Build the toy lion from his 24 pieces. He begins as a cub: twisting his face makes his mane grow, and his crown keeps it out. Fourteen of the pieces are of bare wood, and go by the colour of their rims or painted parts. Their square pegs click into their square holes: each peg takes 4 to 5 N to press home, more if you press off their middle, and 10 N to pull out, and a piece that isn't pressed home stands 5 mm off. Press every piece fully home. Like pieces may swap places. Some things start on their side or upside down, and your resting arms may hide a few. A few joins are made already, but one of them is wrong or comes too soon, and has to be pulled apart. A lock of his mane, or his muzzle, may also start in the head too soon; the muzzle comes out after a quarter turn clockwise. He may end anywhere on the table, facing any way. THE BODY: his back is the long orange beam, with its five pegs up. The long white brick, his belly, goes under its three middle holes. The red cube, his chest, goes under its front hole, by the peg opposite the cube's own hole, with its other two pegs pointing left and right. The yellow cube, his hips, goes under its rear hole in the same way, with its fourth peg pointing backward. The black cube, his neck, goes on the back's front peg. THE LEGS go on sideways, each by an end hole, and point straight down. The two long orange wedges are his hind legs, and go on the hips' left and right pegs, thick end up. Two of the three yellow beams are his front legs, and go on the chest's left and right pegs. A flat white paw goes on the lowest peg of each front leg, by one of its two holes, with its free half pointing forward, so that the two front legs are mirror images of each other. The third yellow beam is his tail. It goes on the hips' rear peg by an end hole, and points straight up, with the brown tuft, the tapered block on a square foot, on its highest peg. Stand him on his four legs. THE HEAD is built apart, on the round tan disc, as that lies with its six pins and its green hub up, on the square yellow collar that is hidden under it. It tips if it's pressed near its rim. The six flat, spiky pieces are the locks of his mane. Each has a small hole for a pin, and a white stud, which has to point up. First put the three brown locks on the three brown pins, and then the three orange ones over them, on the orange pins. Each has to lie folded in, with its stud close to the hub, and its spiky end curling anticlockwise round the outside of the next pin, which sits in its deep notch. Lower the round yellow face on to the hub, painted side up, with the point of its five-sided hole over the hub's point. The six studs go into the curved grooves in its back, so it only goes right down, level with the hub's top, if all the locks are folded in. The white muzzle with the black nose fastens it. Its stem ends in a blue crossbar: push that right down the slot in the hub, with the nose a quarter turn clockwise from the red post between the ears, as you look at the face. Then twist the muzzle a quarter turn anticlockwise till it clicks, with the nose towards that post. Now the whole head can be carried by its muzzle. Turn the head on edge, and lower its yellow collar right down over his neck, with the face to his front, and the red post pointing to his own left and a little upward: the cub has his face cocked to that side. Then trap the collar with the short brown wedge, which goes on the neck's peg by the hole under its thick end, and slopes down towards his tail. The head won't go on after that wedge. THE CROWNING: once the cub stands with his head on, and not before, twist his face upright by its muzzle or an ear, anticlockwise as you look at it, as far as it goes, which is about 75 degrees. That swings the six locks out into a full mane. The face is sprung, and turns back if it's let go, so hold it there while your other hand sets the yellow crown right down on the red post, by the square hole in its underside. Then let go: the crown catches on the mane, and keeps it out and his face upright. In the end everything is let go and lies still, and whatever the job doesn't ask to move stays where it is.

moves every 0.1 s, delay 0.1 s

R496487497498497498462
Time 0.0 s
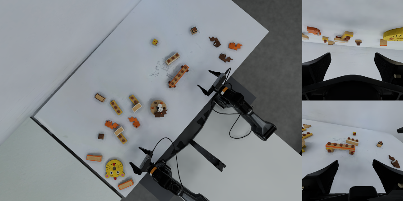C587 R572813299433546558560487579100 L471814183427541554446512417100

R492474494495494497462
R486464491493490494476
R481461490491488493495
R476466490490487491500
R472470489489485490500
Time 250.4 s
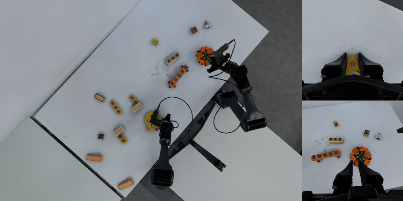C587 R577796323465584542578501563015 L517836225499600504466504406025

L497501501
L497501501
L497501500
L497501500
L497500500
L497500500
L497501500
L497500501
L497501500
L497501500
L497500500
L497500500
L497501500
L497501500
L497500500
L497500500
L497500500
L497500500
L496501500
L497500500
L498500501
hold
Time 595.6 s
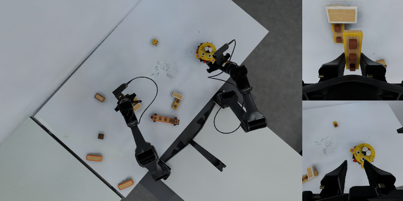C587 R577796323465583543578500562047 L457818266487596524424506435031

L544502510499495500490
L543502508499495500490
L544503507499495500490
L544503505499495500490
L542503504499495500490
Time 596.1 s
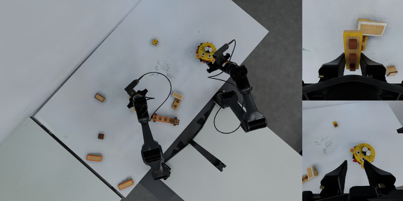C587 R577796323465583543578500562047 L474818270485596523429506430031

L541509503499495501490
L541515503500495501490
L537518502500496501490
L533522503501497501490
L528524503501497501490
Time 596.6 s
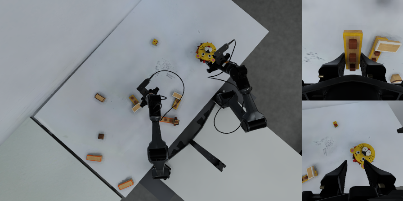C587 R577796323465583543578500562047 L490821271483596522433505426031

L524526502
L518521501
L514520501
L510518501500499501490
L509519500
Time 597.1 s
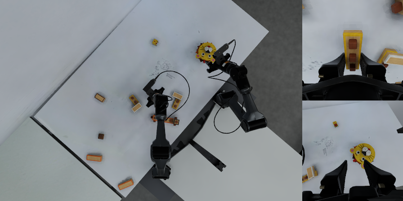C587 R577796323465583543578500562047 L497828272481596522435505424031

L508518500
L507514500
L506513500
L505514500
L505516500
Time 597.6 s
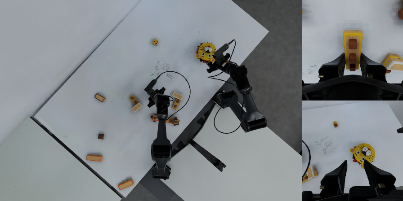C587 R577796323465583543578500562047 L499831272480595523436505423031

L505515499
L505512499
L504509500
L504507500
L504507500
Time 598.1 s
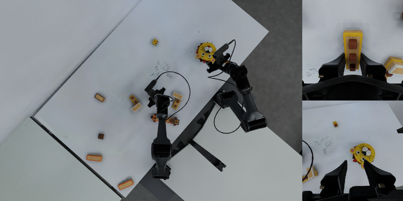C587 R577796323465583543578500562047 L499834272480595522436505423031

L504507500
L504507500
L504506500
L504506500
L503506499
L503505499
L503505499
L503504499
L503504499
L503504499
L503504499
L503504499
L502504499
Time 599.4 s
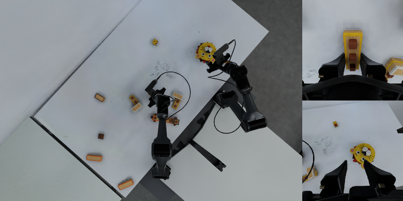C587 R577796323465583543578500562047 L499835272480595522436505423031

L501503500
hold
hold
hold
hold
L500500500501500500526
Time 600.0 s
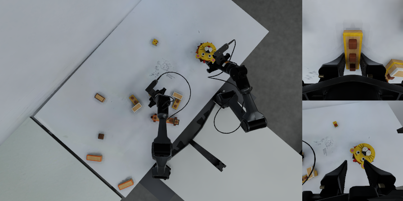C587 R577796323465583543578500562047 L500835271480596522436504423031

L500500500501500500526
L500500500500500500521
hold
hold
hold
